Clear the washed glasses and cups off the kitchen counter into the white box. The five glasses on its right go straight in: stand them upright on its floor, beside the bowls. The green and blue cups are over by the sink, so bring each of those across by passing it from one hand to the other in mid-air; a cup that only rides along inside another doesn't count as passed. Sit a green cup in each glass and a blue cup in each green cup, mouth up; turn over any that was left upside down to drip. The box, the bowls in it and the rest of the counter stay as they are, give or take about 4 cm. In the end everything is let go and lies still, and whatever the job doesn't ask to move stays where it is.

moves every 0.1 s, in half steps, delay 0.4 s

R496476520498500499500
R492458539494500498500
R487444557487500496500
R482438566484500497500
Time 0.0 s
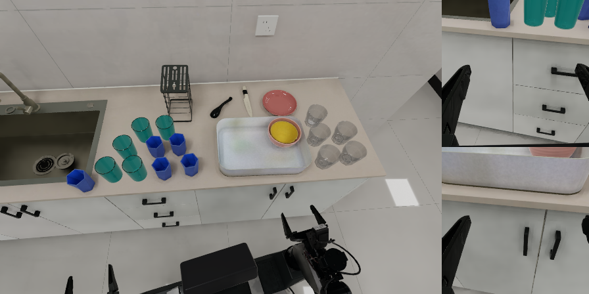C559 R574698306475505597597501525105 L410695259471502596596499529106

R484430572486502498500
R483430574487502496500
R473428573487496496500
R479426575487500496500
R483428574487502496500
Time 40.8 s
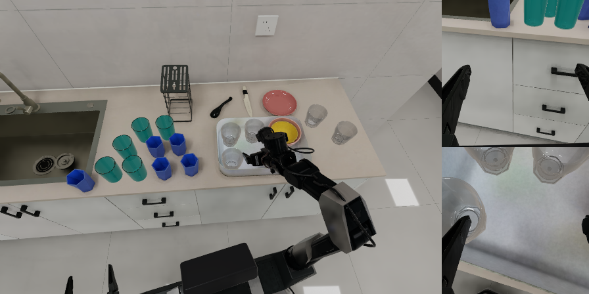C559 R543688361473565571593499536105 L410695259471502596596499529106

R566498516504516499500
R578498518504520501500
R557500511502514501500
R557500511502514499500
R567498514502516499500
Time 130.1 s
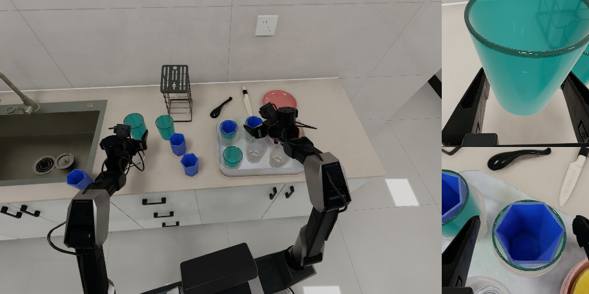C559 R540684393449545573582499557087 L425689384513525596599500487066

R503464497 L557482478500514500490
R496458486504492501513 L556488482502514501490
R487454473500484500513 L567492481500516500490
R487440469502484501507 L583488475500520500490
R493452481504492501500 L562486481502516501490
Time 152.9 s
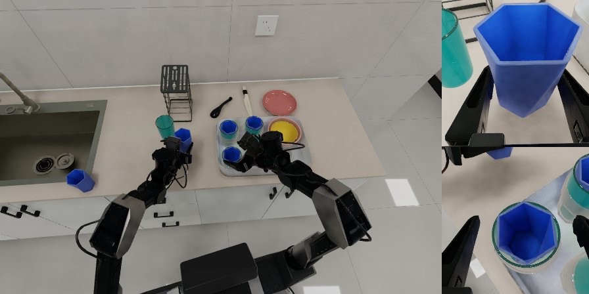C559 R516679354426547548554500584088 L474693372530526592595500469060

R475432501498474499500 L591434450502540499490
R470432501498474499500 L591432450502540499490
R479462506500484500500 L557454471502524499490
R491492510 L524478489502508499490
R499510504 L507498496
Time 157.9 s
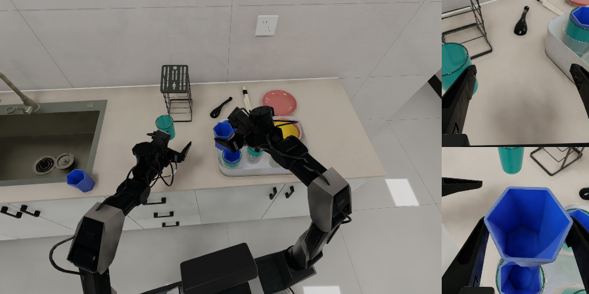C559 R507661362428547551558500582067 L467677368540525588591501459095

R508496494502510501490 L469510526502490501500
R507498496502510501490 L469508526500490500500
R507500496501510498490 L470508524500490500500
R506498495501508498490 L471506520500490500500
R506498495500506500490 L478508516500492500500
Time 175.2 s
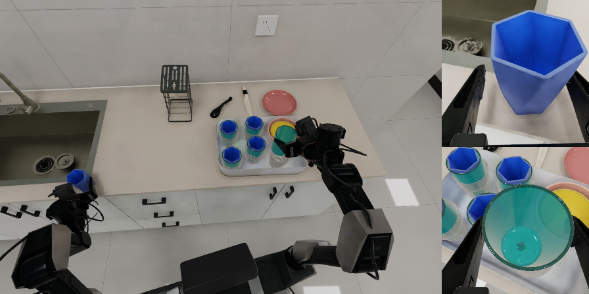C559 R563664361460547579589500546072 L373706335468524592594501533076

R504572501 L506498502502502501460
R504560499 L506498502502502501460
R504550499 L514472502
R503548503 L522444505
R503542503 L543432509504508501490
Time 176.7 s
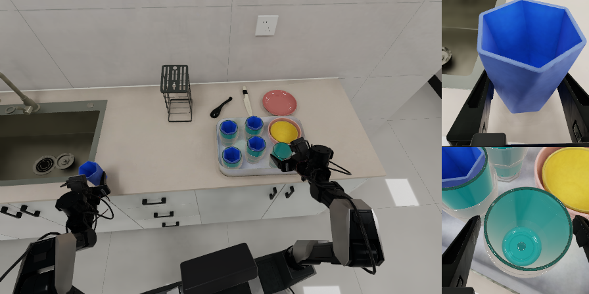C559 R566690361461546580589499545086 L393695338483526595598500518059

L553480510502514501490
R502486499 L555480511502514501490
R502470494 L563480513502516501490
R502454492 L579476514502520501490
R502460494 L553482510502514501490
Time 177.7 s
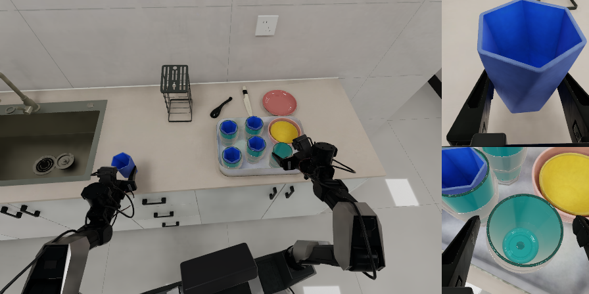C559 R566685361460547579589500545090 L422689343508526596600499492059

R454470492500480500500 L565484514502516501490
R442464493502476501500 L579480514502520501490
R462476495502484501500 L556486509502514501490
R458480493500482500500 L555484511502514501490
R450478493500480500500 L565484512500518500490
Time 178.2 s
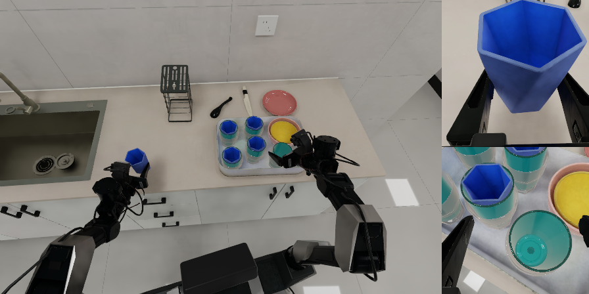C559 R560677359450547573583500556099 L436685345520525595598500480059

R442472493500476500500 L579478514502520499490
R458480493500482500500 L555484511502514499490
R459480496500484500500 L556486509502514501490
R450478493500480500500 L564484509500516500490
R442472491500476500500 L580478512502520501490
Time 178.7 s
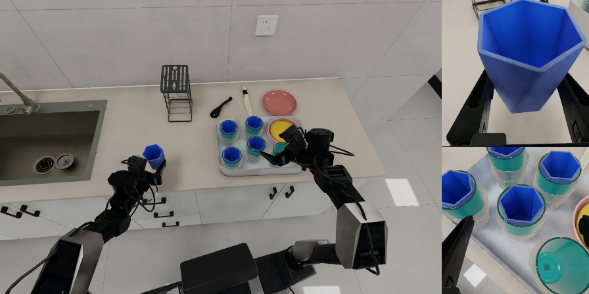C559 R549671357439546564572499569099 L452682348532525591594500467059

R458480493500482500500 L555484511502514501490
R458480495500482500500 L556486509502514501490
R450478493500480500500 L564484509500518500490
R442472491500476500500 L580478512502522499490
R458482493500482500500 L553484510502514499490
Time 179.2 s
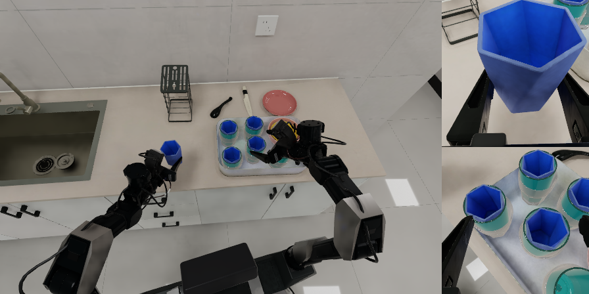C559 R539665356430546554560499580099 L467679350543525587589500455059

R459480496500484500500 L554486508502514499490
R452478492500480500500 L564486509500516500490
R444472491500476500500 L576478511502518499490
R458482493500484500500 L556482509502514499490
R464486495500486500500 L546488508502512501490
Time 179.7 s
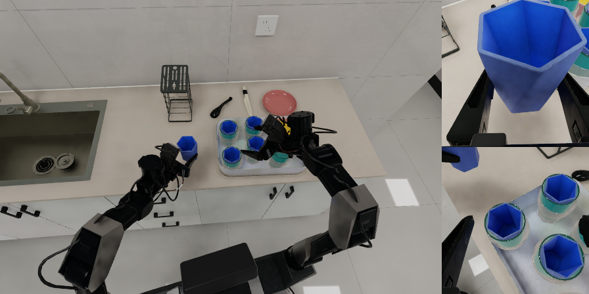C559 R529660355422546543548499588099 L481676353554525580583500444059

R467486492498486499500 L542488507500510500490
R468486494500488500500 L541486504502510499490
R474490496500490500500 L534488504502510499490
R478492495500492500500 L526492504500508500490
R481492494500492500500 L522492503502506501490
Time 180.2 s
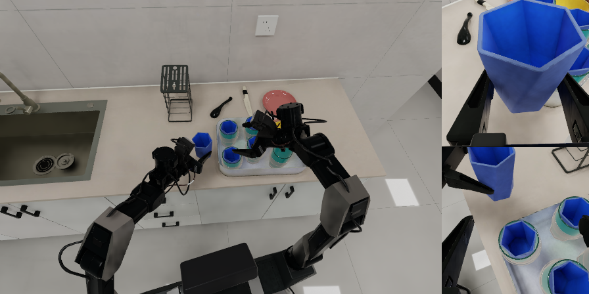C559 R520656353417546531535499594099 L494674355563525574576500435059

R483492493500492500500 L520492502
R485494495 L518492501501506498490
R485494495500494500500 L518492501
R485494493500494500500 L516492503502504501490
R489496495 L515494500
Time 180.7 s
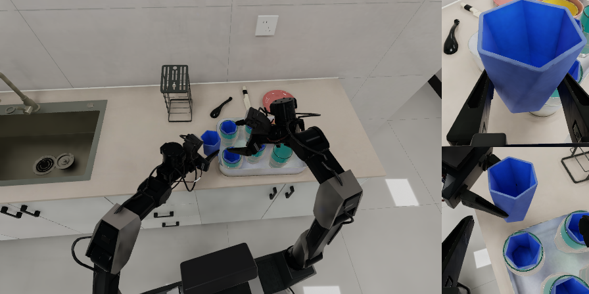C559 R515654353415546525528499596099 L500672356567525570572500431059

R493498496 L508496500
R495498496 L504498499
R495498494 L502498501
R495498494
R495498494
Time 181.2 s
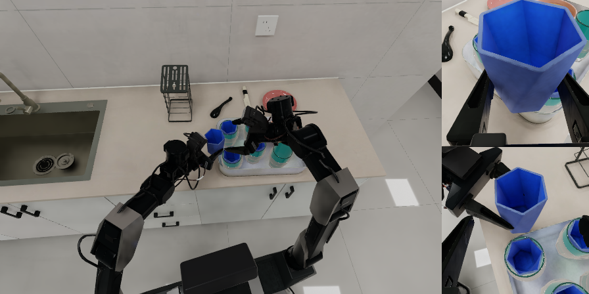C559 R513653353414546523525498597099 L504670356569524568571500429059

R497498495 L500496500
hold
hold
hold
hold
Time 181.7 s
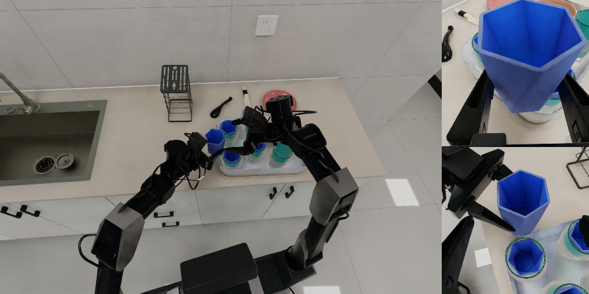C559 R512653352414546522525499597099 L504671356569524568570500429059

R475512505
R450524512
R440538511
R442548511
R460544509496498499483
R474540504498498499483
R488526505498500499460
R496514501498500499460
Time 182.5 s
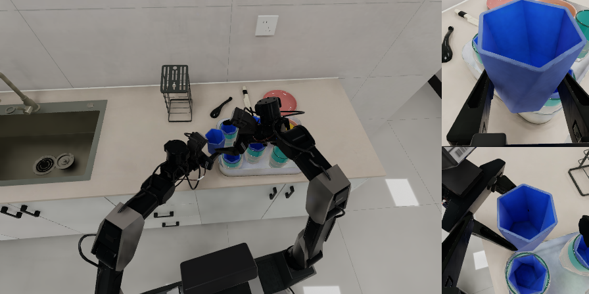C559 R504656354414545523525498597099 L504670356569524568570501429059

R498502501500500500460
R496500499499498502460
R496500499499498502460
R496502499500498500460
L500500500500500500538
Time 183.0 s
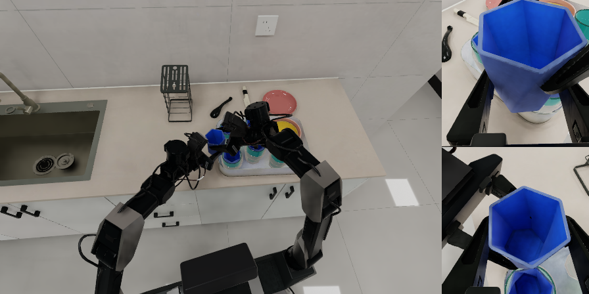C559 R499662355414546522525499597061 L504671356569525568570501429058

L500500500500500500538
L500500500500500500531
L500500500500500500511
hold
hold
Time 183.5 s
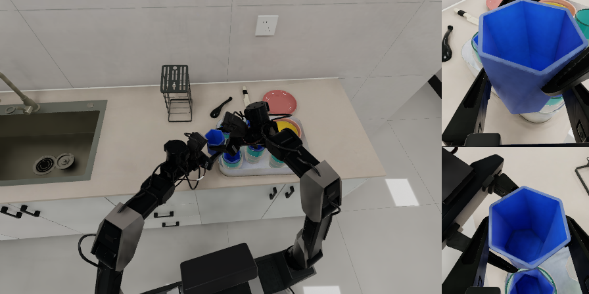C559 R499662355414546521524499597061 L504671356569525568570501429074

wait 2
L494498492500500500511
L486496485500500500511
R517490514500508500490 L477494478498500499506
R534480527500514500490 L474490475
R545478524499526502490 L466492473
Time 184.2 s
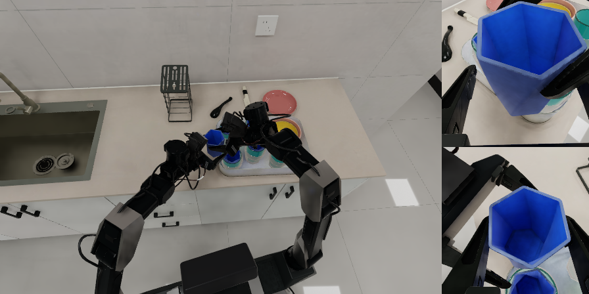C559 R499662355414546521523499597061 L504671356569525568570501429097

R552484522499536502490 L463494472
R553488506502536501490 L459494469
R554488502504536501490 L455492469
R555492498502538501490 L453492469
R554496496499538502490 L453494469
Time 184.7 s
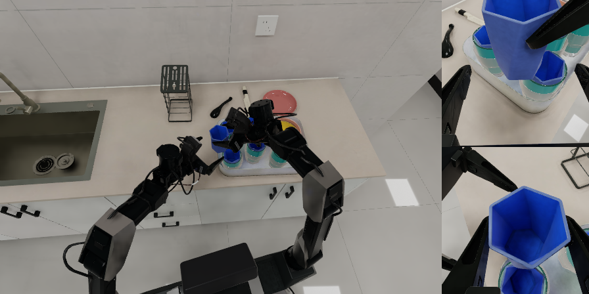C559 R504661359418547531536500593061 L499669350569524568570500428105

R551498491501536502490 L453496471
R551498491502536501490 L453496471
R547500489502532501490 L454496473
R535498488502526501490 L461496478
R528500490502522501490 L468498482
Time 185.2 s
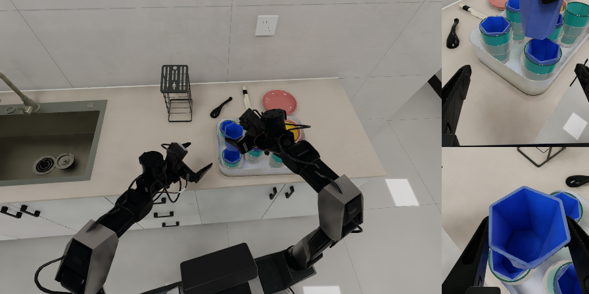C559 R517660361433547558565500576061 L489666343570524568570500428105

R513498491501510502490 L480502490
R511498493501508502490 L484502491
R514500494499512502490 L484502491
R514500494500512500490 L482502490
R514498494500510500490 L482500490
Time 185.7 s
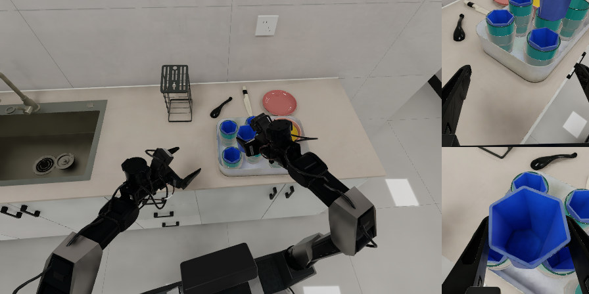C559 R527661360451547573583499556061 L481664337569524568570500428105

R514500494499510502490 L484502491
R514502494499510502490 L483502493
R511502493500506500490 L487502494
R504500495 L490504497
R499498496 L497504497
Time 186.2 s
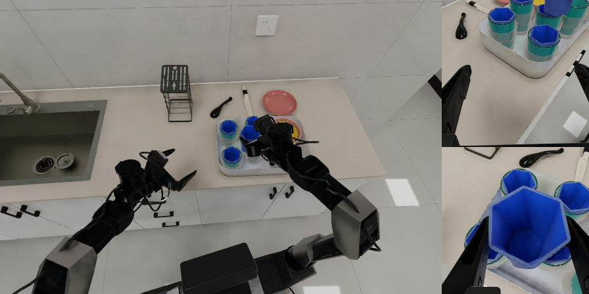C559 R531661360458547578588500548061 L478664335569524568570500428105

R499498496 L496506499
R499498496 L496506499
R499500496 L498504499
L498504499
hold
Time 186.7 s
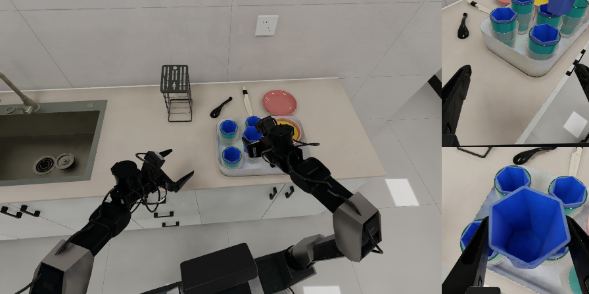C559 R533662360461547579589500545061 L476663335569524568570500429105

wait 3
R529500502
R555502504
R581502510
R585502509
R577504509502506501490
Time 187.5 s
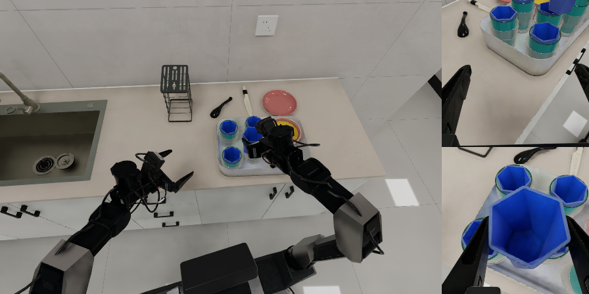C559 R532662359459547578589500546061 L475664335569524568570500429105

R577504509502506501490
R579506508
R577504507
R569524507
R565544507
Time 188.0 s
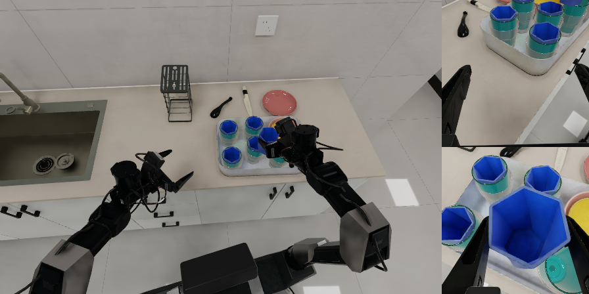C559 R548663360459547578589500546061 L475664335569524568570500429105

R553548506
R532556504
R514568502
R505564497
R505556497
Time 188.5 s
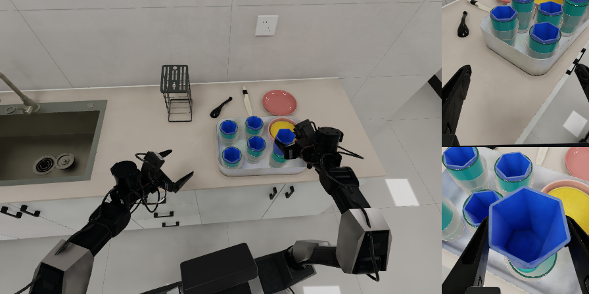C559 R563668362459546579589500546061 L475664335569524568570500429105

R504550501
R504548501
R504544501
R504526501498500499528
R504514501498500499528
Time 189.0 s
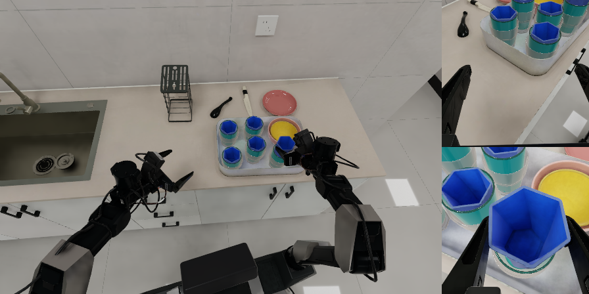C559 R566680362460545580589499545061 L475664335569524568570500429105

R504506501498502499523
R504506501498502499505
R504506501
R502506501
R502504501
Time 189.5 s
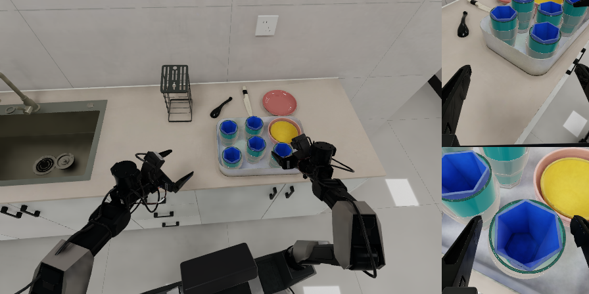C559 R565685362460545580589499545085 L475664335569524568570500429105

R502504501
hold
R507478492
R510454480
R519422466504500501519
R525404451506500500519
R533404439506502500510
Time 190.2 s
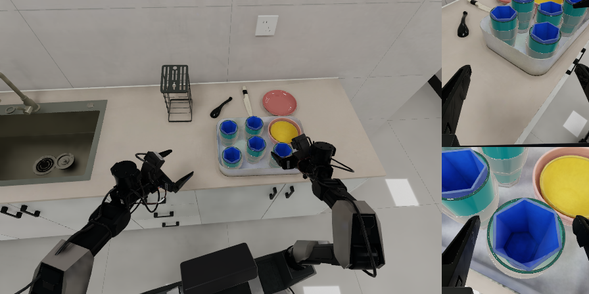C559 R566686361461547579589500545087 L475664335569524568570500429105

R536408431506502500500
R539416426
R542418425
R527448452
R514474483502504499500
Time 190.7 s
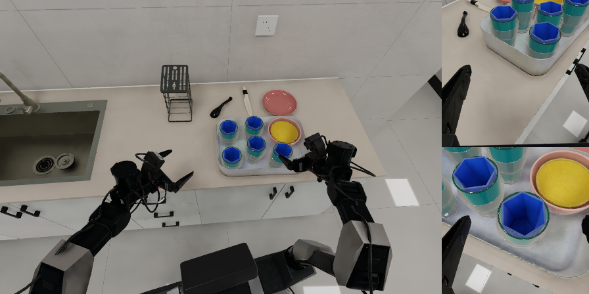C559 R571671351459548578589501546105 L475664335569524568570500429105

R501494496
hold
hold
hold
hold
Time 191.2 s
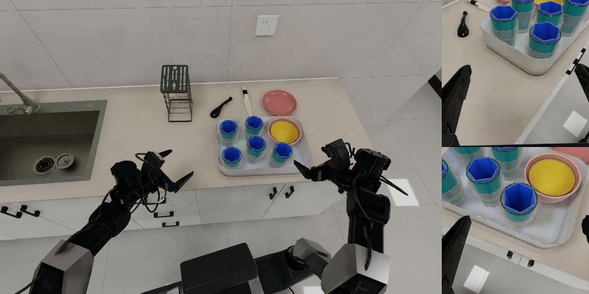C559 R577659339461546580590500544105 L475664335569524568570500429105

hold
hold
hold
hold
hold
hold
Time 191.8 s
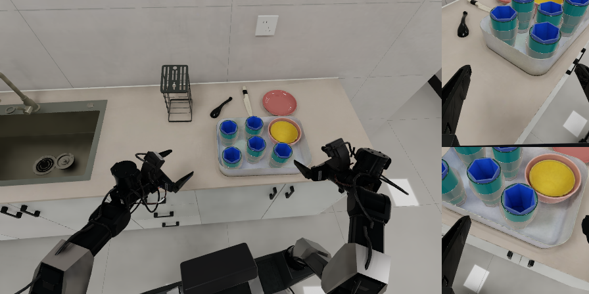C559 R577659339461546579590499545105 L475664335569524568570500429105

hold
hold
hold
hold
hold
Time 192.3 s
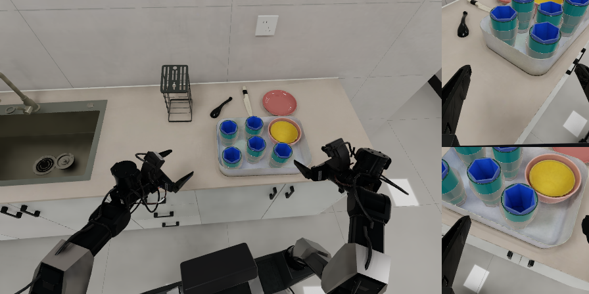C559 R577659339461546579589499545105 L475664335569524568570500429105

hold
hold
hold
hold
hold
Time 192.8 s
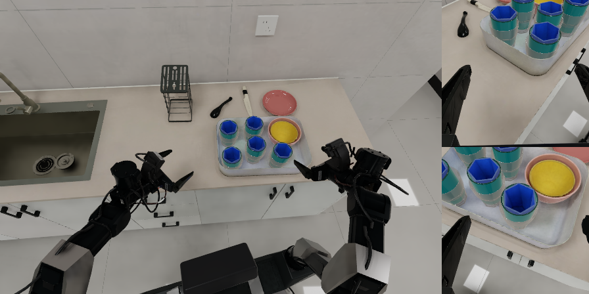C559 R577659339461546579589499545105 L475664335569524568570500429105

done
